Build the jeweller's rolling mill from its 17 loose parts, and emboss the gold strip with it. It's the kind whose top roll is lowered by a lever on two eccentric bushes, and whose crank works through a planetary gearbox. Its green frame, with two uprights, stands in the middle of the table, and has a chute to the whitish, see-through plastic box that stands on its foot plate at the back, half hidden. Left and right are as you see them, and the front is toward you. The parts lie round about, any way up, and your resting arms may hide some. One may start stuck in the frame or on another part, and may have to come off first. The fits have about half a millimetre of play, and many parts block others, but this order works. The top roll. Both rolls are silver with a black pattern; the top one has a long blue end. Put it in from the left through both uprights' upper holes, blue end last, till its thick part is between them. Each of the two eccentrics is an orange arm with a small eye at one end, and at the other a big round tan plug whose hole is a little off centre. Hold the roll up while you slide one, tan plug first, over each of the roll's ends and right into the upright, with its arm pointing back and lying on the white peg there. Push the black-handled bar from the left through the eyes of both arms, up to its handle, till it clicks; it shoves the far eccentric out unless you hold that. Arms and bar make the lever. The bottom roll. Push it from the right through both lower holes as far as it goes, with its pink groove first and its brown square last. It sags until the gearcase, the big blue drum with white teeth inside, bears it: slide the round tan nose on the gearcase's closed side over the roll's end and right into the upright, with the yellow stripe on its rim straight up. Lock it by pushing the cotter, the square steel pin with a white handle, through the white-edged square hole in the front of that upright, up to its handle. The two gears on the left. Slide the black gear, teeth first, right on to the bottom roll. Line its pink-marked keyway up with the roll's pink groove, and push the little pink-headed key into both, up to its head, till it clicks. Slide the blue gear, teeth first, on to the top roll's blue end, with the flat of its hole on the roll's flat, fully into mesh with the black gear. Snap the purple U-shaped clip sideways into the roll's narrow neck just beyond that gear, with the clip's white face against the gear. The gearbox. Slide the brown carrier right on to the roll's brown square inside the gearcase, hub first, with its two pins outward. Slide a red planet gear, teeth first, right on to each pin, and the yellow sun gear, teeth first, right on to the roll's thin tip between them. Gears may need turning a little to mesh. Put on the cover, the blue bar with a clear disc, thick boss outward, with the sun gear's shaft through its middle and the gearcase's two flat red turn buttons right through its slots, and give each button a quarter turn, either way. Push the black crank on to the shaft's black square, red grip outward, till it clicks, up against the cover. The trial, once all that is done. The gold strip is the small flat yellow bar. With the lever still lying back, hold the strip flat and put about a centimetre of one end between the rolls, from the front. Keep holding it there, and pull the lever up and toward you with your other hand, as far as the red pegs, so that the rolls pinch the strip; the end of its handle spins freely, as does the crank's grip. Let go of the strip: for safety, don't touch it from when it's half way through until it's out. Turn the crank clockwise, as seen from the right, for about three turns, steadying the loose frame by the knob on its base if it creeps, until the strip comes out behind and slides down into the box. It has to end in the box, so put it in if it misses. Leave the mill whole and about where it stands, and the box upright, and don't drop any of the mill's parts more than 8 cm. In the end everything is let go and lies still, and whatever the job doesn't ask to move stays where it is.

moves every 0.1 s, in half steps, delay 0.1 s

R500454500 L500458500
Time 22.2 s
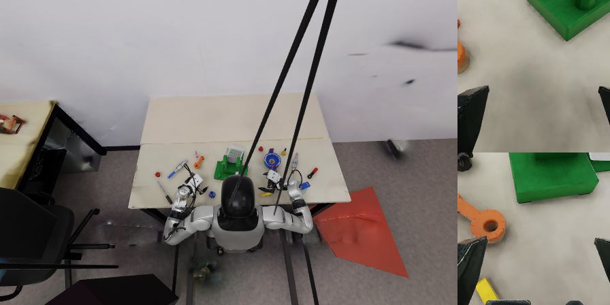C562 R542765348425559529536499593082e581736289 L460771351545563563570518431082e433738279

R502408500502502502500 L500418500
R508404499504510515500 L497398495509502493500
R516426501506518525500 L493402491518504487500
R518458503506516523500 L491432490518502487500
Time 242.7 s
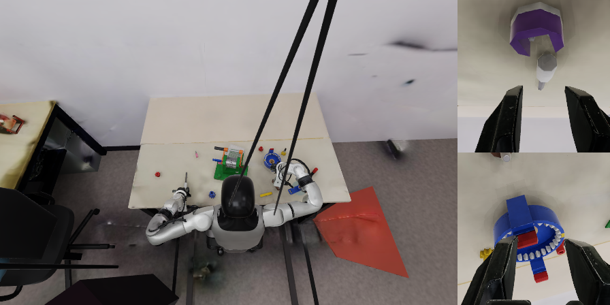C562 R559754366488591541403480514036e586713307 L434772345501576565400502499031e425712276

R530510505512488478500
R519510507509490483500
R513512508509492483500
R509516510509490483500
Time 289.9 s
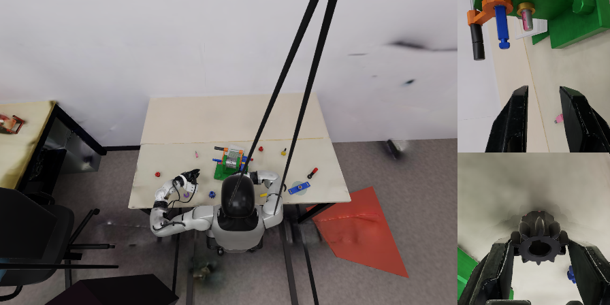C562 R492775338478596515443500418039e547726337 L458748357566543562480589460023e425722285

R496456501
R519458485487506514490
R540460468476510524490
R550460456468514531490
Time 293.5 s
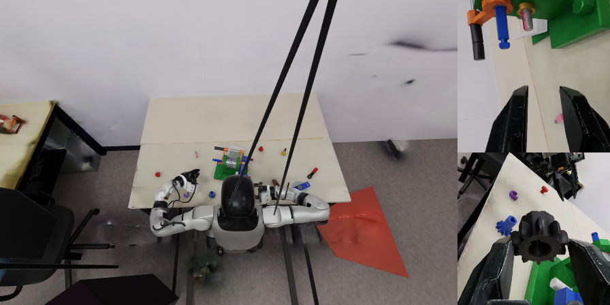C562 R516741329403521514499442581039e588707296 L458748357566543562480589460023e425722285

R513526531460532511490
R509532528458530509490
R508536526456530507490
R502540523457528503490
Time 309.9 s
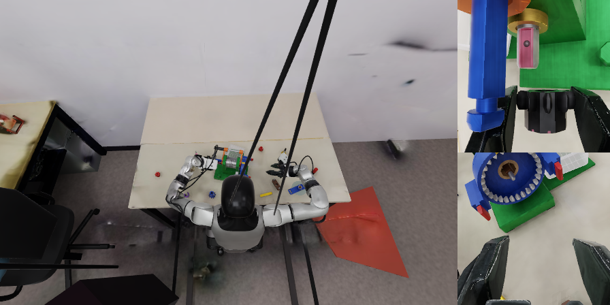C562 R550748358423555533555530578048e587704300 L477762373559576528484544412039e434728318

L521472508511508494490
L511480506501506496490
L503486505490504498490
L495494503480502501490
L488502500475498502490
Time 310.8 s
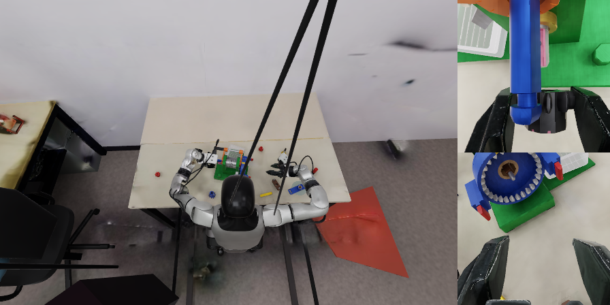C562 R550748358423555533555530578048e587704300 L478760374557581509480524405039e439725326

L510488500486500500490e505474517
L514490500494500499490e499474508
L510494500
L506498499
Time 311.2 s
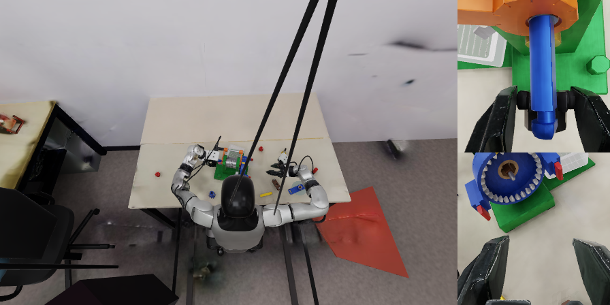C562 R550748358423555533555530578048e587704300 L480759373557582503479518404039e441722328

L502490502
L499488504
L499488504
L497490506
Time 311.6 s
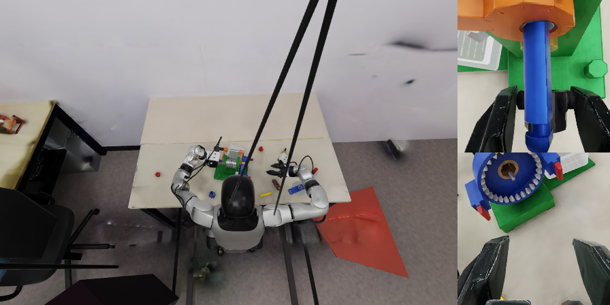C562 R550748358423555533555530578048e587704300 L480760373557582502479518404039e441722328

L497490506
L497490506
L497490506
L497490506
L499490506
L499492504
L499494504
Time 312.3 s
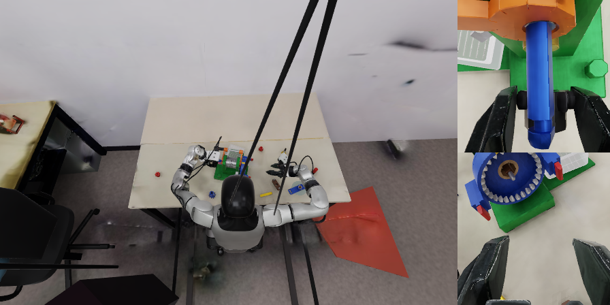C562 R550748358423555533555530578048e587704300 L480759373557582503479518404039e441722328

L500496502
L500496502
L500496502
L500496502
L500496502
L500496502
L500496502
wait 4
R500500500500500500490
R500500500500500500490
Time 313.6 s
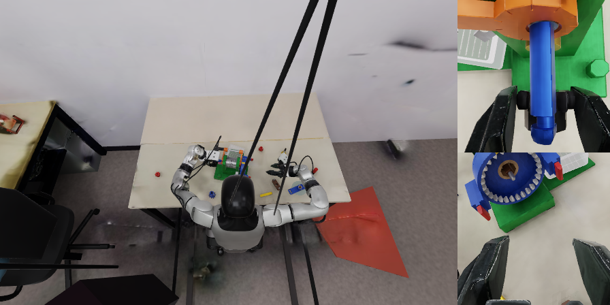C562 R550748358423555533555530578047e587704300 L480758373558582503480519404039e441721328

R500500500500500500494
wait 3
R500502500e500502500
R496508497496502499500e500506500
R493516495494504497500e502510498
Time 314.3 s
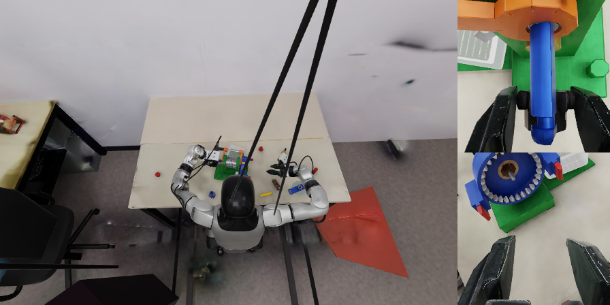C562 R550748358424555533555530578039e587705300 L480758373558582503479519404039e441721328

R488526490490506496500e503516494
R486532487491508492500e503520492
R488534486490512490500e504524487
R493536481490514486500e503524482
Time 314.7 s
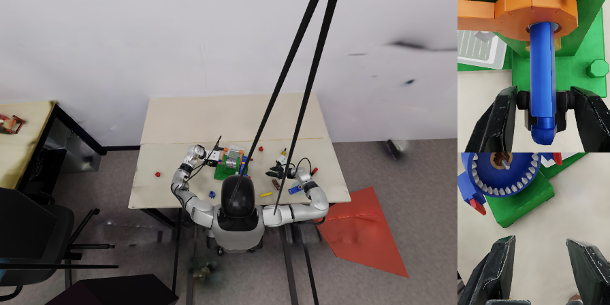C562 R549754355428560534562534571039e588708298 L480758373558582503479519404039e441721328

R502534478493516483500e504526476
R510532477494516477500e503524472
R520528477496518473500e503522470
R533526475499520469500e502518466
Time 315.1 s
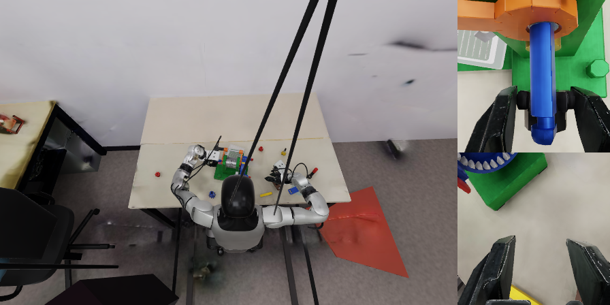C562 R551761350440571537573530562039e588711294 L480758373558582503479519404039e441721328

R543522475499520467500e500516462
R551516474500520465500e500514462
R555510475502520464500e498510463
R555510473502518466500e498506463
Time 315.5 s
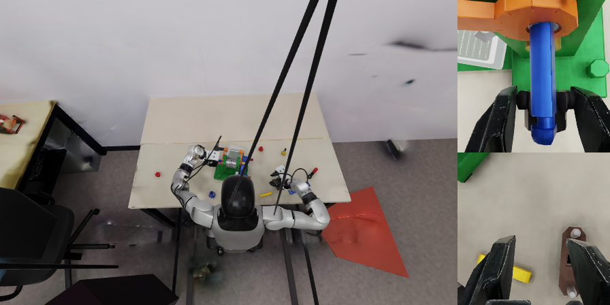C562 R558764345457580541584518552039e588714288 L480758373558582503479519404039e441721328

R550504478503516470500e497502469
R543502483502512474500e498502477
R529500487501508482500e499502484
R514500492500504490500e499502492
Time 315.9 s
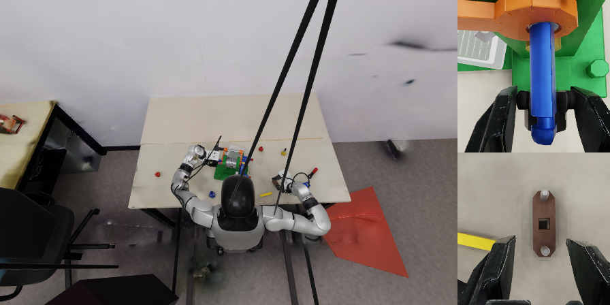C562 R567765341476586545590502544039e588714283 L480758373558582503479519404039e441721328

R505504493
R501506494
R499504496
R499504496
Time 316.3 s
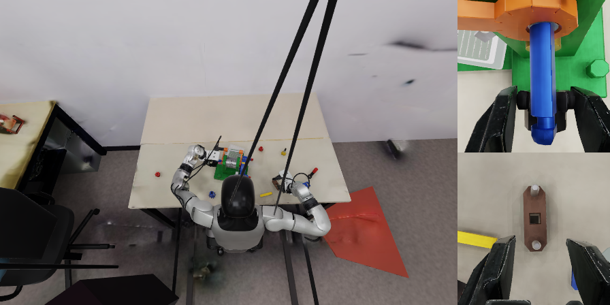C562 R567765341479586545590500543039e588714283 L480758373558582503479519404039e441721328

R499506494
R499506494
R499506494
R499506494
R499506494
R499504496
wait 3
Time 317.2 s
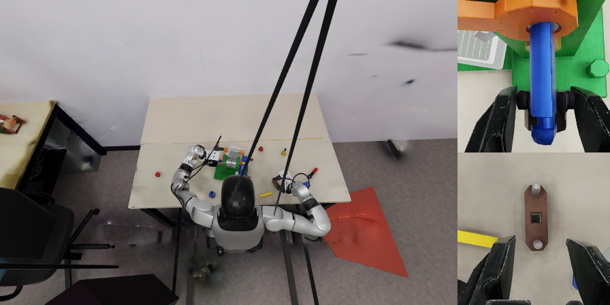C562 R567765341479587545590500543039e588714283 L480758373558582504479519404039e441721328

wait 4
R496506510
R493512517
R493514519
R496514513
R498512512
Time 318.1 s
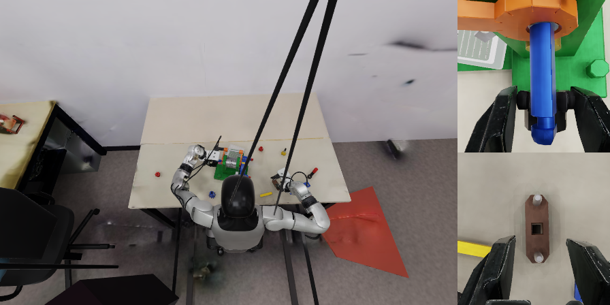C562 R566767344478586545590500543039e588715286 L480758373558582504479519404039e441721328

R498512510
R498512512
R498510512
R499508508
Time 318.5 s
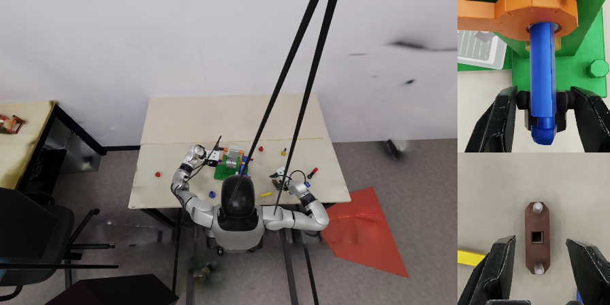C562 R565768346478587545590500544039e588716289 L480758373558582504479519404039e441721328

R500506502
R502502500
R501498504
R501498504
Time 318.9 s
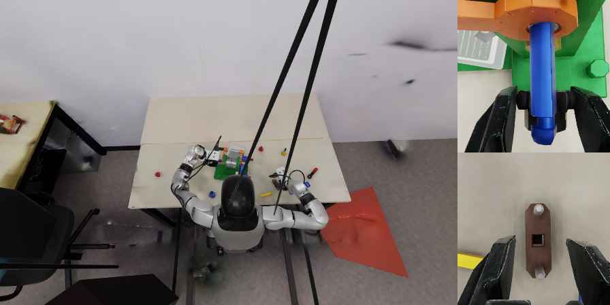C562 R565769346479587544590500543039e588716290 L480758373558582504479519404039e441721328

hold
hold
hold
R498512510
R495524515502500502500
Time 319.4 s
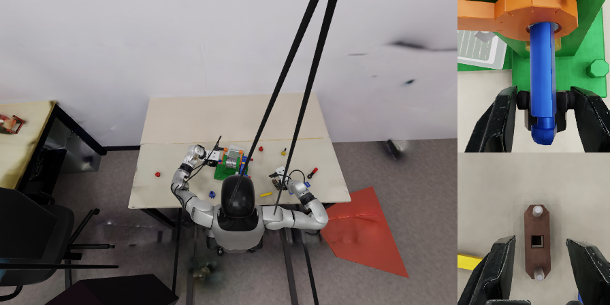C562 R564769347478587545590501543039e588717290 L480758373558582504479519404039e441721328

R495528515
R501522508
R499516508
R499514508
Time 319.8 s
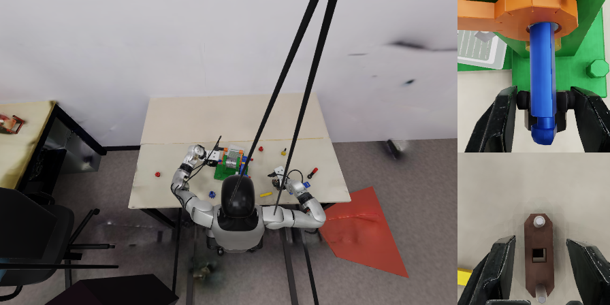C562 R564773349477587545590501543039e587720292 L480758373558582504479519404039e441721328

R498514510
R500516510
R498514510
R498514510
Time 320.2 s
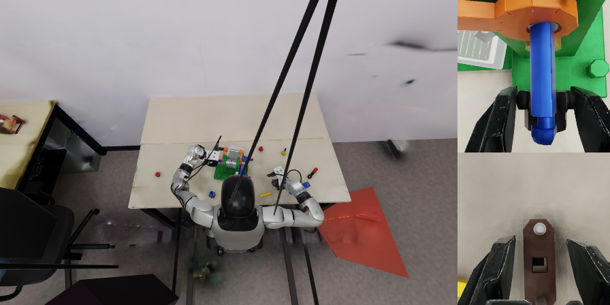C562 R563776350477587545590501543039e587722293 L480758373558582504479519404039e441721328

R499510506
R501504504502500498462
R500500502502500498462
R499498504502500498476
